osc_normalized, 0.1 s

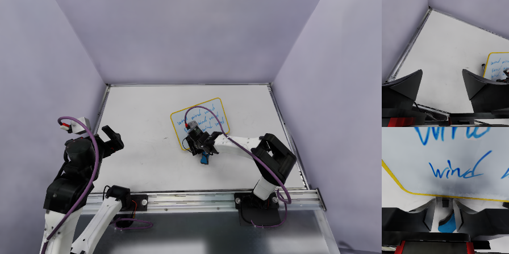R 263 -35 23, 46 25 -85, 46 -89 -1, 42. L 186 323 289, 91 22 -35, 30 -94 19, 93. Camera -109 9 853, 52 -1 -85, -2 -100 1

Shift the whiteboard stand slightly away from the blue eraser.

[0.010, 0.003, 0.006, 0.006, -0.007, -0.001, 0.16, 0.000, 0.000, 0.000, 0.000, 0.000, 0.000, -0.99]
